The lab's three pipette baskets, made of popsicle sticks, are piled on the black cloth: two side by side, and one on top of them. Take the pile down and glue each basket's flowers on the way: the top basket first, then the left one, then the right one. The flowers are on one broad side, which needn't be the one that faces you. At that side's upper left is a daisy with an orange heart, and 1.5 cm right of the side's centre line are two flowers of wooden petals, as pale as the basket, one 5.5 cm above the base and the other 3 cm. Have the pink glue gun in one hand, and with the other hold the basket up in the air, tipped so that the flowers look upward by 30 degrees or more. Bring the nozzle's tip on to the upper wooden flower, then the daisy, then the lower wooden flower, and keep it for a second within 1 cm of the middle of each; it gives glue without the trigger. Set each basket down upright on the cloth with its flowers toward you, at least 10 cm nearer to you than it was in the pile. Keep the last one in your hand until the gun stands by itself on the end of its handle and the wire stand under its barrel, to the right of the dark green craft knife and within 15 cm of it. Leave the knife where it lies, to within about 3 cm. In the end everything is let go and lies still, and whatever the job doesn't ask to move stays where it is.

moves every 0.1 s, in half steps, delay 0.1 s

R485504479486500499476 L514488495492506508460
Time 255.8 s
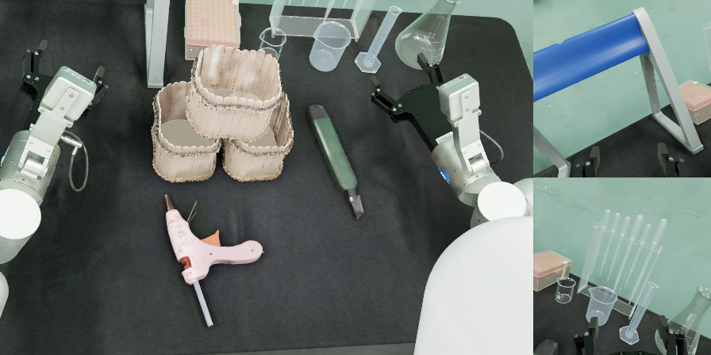C558 R589693410459508591585466541071e646671278 L476693396514508599594531485070e455668253

R470506458474502499476 L526478491483512513460
R445504429460502496484 L547454484473522523466
R432508411448500495500 L561444481465528528485
R419500402448500497500 L571426480464534532495
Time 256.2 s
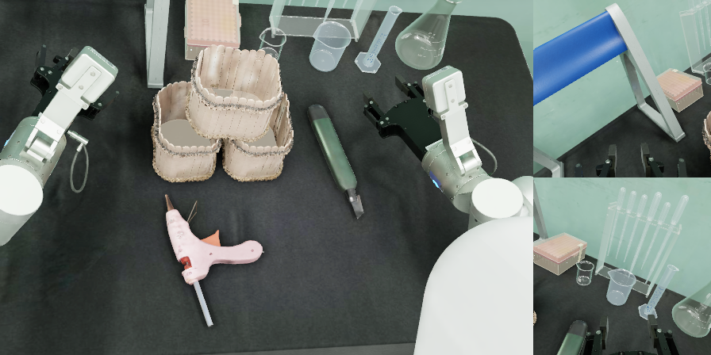C558 R580697398462537585585477548047e645672275 L484688392523531592585539465026e449662256

R419498404452502500500 L573428478462536534500
R409498405458500502500 L573432480462534536500
R408500407460500502500 L571434482462534536500
R408500413466502502500 L573440482460534536500
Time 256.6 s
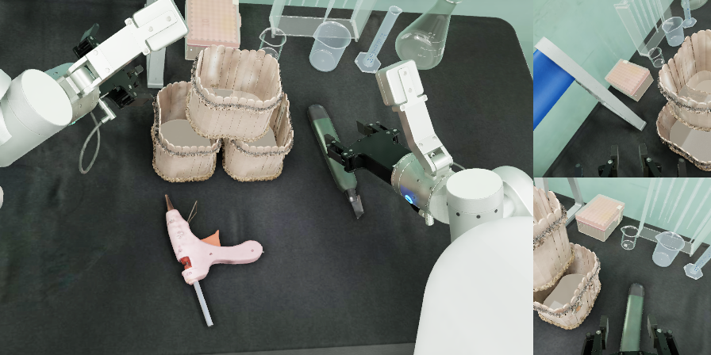C558 R566699378466564568586491551047e637677274 L498678386532565569562540433025e442649271

R406498417474502503500 L569442485462534536500
R404504417478500505500e450512508 L571448486462534536500
R408508421482500503500 L567454487462534538500
R408506425490500502500 L567462487462534536500
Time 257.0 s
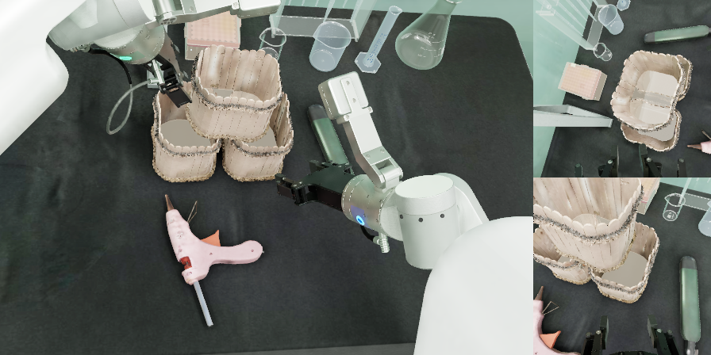C558 R549701363467575558587501549047e622682273 L512671380526589537534528410025e447629295

R396506419496500504500 L563468487462530536500
R394512417502500506500e459508478 L555476489466528532500e592346581
R394514421506500506500e478502493 L546478492470526531500
R419514438508500502500 L522484503481516527500
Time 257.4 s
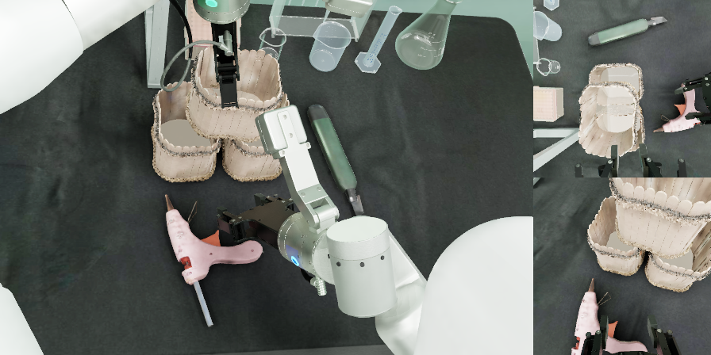C558 R530702348466573559588503547047e613683269 L526667375512599506509505401025e462604312

R432508453510500502500 L516488503487512521500
R465506474 L504494502493506512500
R487506485 L498496506500502506500
R498500500
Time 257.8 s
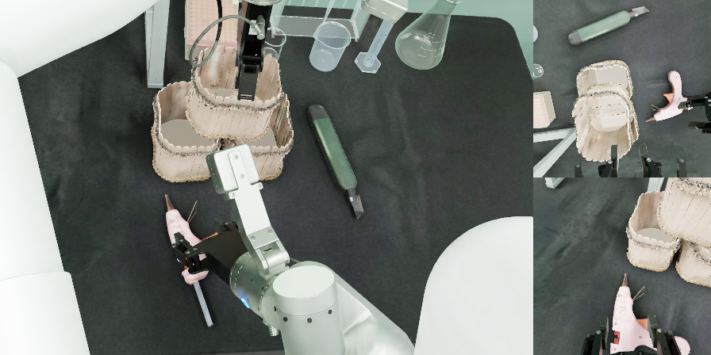C558 R521703342465570562588501547047e611684269 L528665376503600500503500400025e474591316

hold
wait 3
R496512506 L498514498
R489524513 L498526496500498500500
R485542521 L496546492
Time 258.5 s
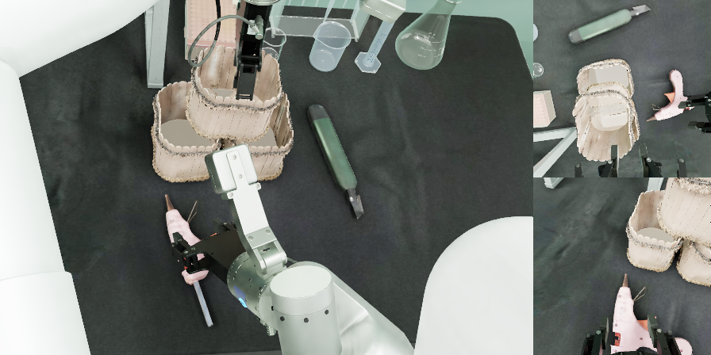C558 R520706343465570562588502547047e611684270 L528667376503600500504500400025e474592316

R483552527 L496558492e500504502
R487554523 L496558494e506502502
R491552522 L492552500
R495542516e509494528 L500540498
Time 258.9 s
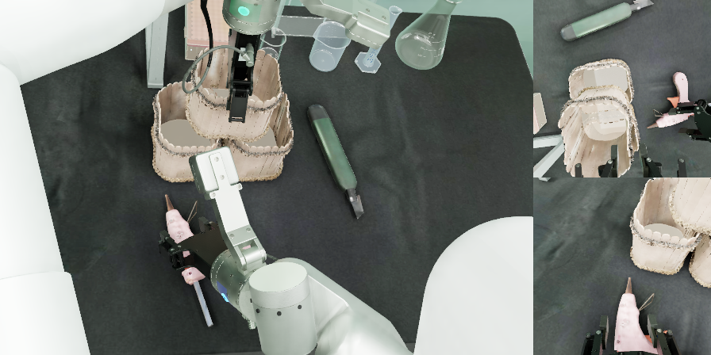C558 R517715348465570562588502547047e611683274 L527677375503600501504501400025e473594316

R499532512e511494529 L502534496
R502516508 L500518500
R502506502 L500508500e506492500
Le506488500
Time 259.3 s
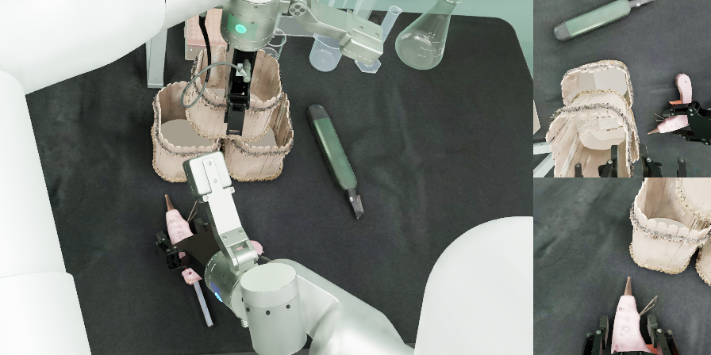C558 R517719349466570563588501547047e611682277 L528682374504600499504499400025e474596317

L496498504
hold
hold
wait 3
R498500500500500500460 L502500500500498500474
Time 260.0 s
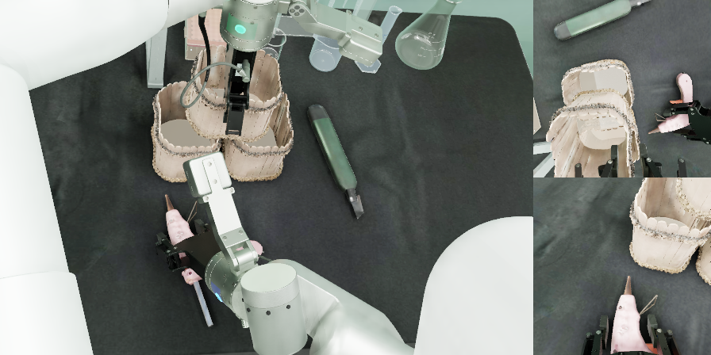C558 R517720349465570563588501547047e612682277 L527682375503600500504500400025e474595317

R498500500500500500460 L500500500500498500474
R500500500498500500464 L500500500500500500486
R500502500498500500466
R500500500500500500466
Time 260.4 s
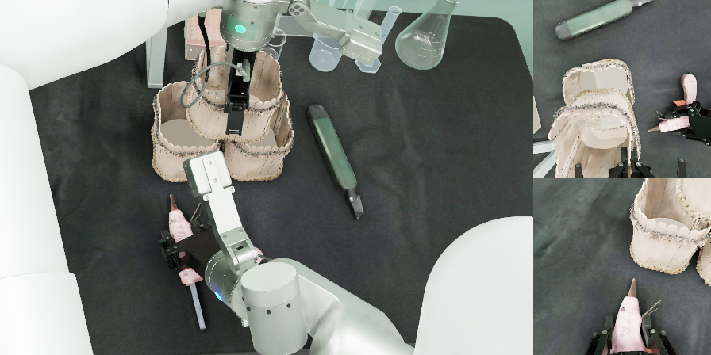C558 R517719349465570562588502547035e611682277 L527682375503600500505500400003e474595317

R500500500500500500466
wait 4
R500472500
R500444500
R520404505508486494490
R544386508517472487490
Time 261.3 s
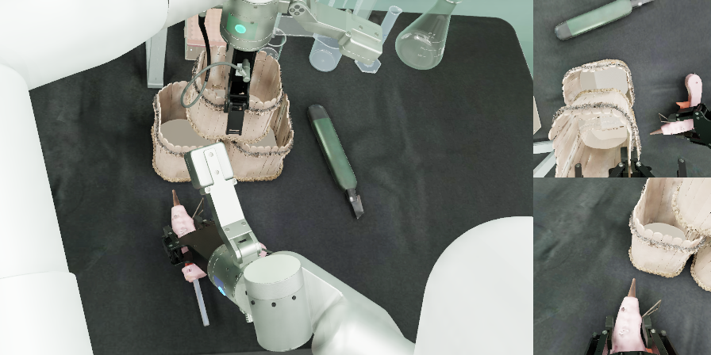C558 R518711348464571560586499552035e615680280 L527682375503600500505500400003e474595317

R583394522527458477490
R605412523533446472490e667416602
R621420526538440466490e698360618
R623418528542438462490
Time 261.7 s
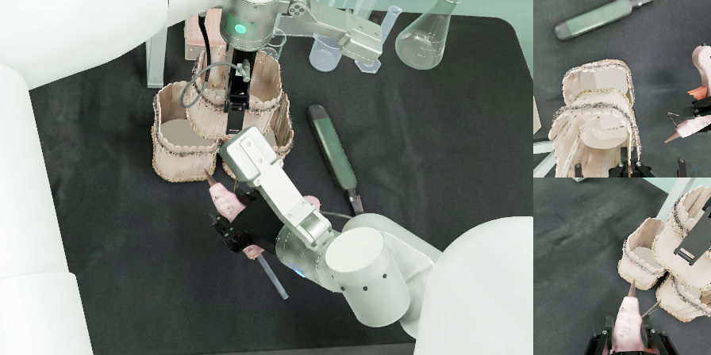C558 R535693350453567558558474577035e638666291 L527682375503600500505500400003e474595317

R615414530544438462490
R607418525542438462490
R597416527542438460490
R591416525540438460490
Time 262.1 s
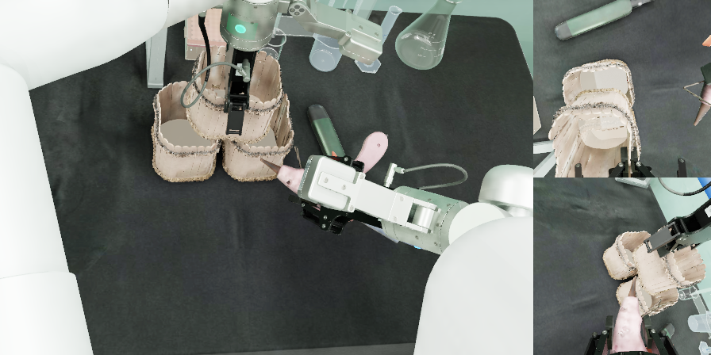C558 R554678352444565551507443582035e666633297 L527682375503600500505500400003e474595317

R581414522540438462490
R577414522542438462490
R571416522540438464490
R565416521540438464490
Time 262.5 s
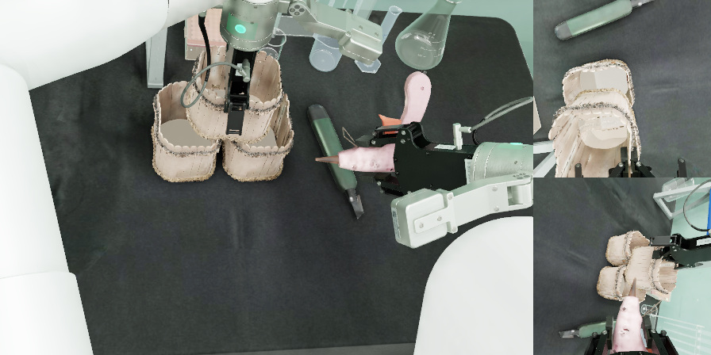C558 R568663354439569539454429554035e675617288 L527682375503600500505500400003e474595317

R549428522533452472490
R535442518525464479490
R518468509512482491490
R506484508506496498490
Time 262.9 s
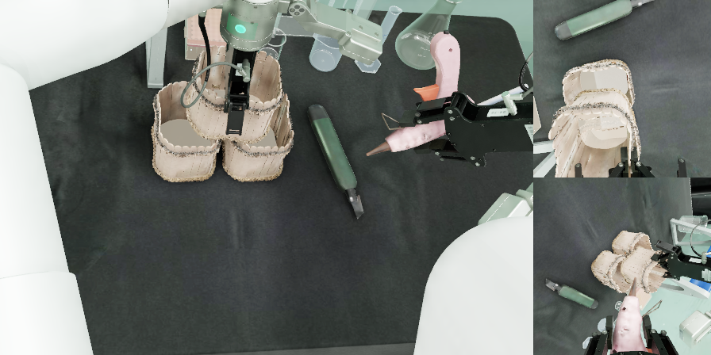C558 R575653356440572534432431527035e676614285 L527682375503600500505500400003e474595317

hold
hold
hold
hold
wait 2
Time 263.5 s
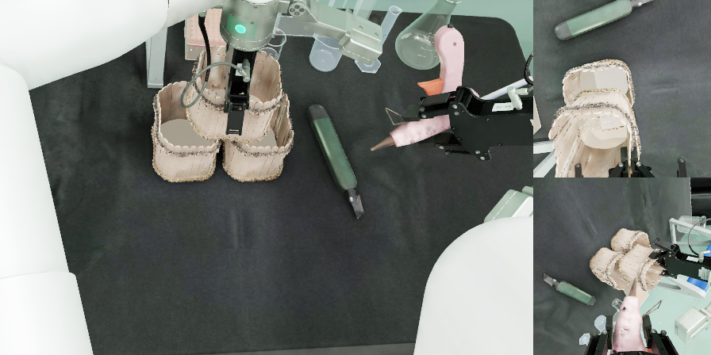C558 R575652356440572535432431526035e676614285 L527682375503600500505500400003e474594317

R496498502 L498476498502502500497
R492498506 L498450496502504498497
R486498509 L497446488515532489497
R483498511 L495458478525558479497
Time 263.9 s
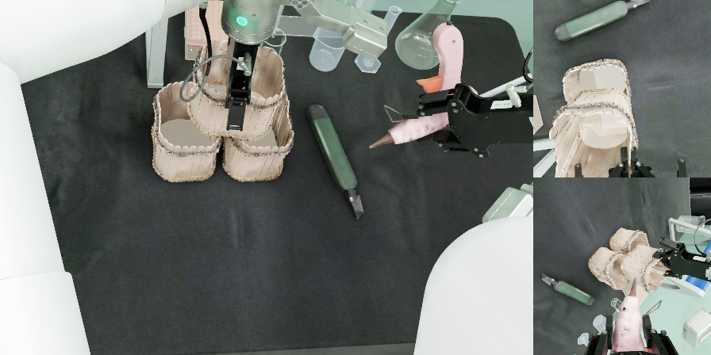C558 R574652358440572535432431526035e675614287 L527675374506600504494504400003e469591314

R479498513 L492476466525568477497e409478445
R475496517 L494484466525570475497e417490446
R471496519 L492492464527570477497
R469496520 L490494463527568475497
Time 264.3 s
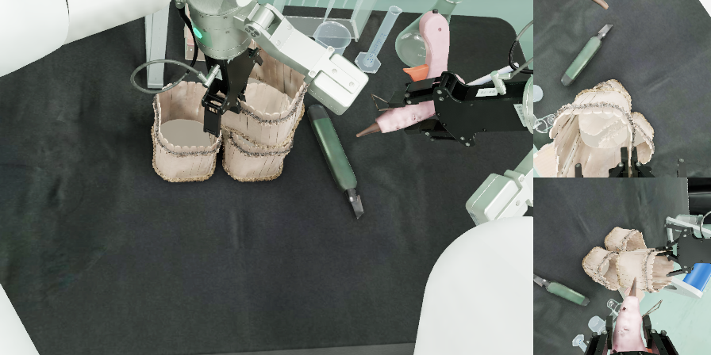C558 R569651361440572535432431526035e673614292 L527672367528595514448527419003e454589304

R469496518 L494494462525568475497
R471496517 L492494464523568477497
R475496515 L492496464523566477497
R479498513 L494496468525566475497e463544470
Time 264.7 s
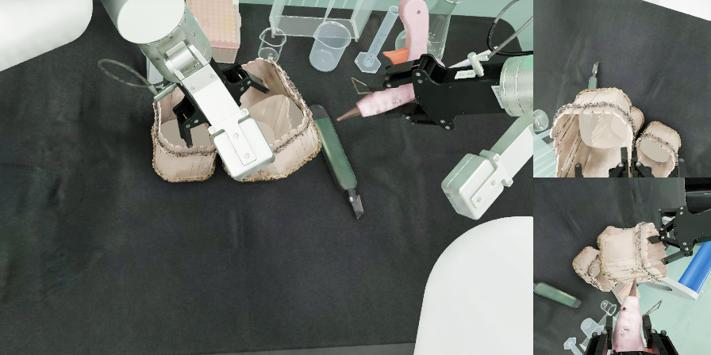C558 R564650364440572535432431526035e669614298 L526670360550586511422550461003e443594296

R484498509 L495494474519552479497e475542481
R488500507 L497494482513538485497
R494500504 L498496494506518490497
hold
